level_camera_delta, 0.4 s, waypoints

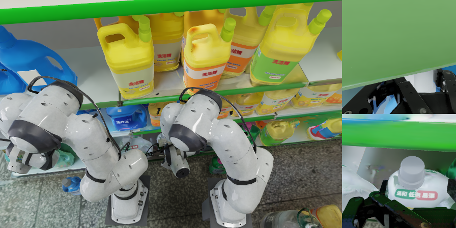R -7 1208 502, -21 62 76, 97 2 25, 88. L -555 882 554, 22 1 97, 97 1 -22, 44. Camera 1138, 1 87 49, 100 -1 0

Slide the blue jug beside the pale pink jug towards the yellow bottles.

R500500500500500500499 L550492501502502499460
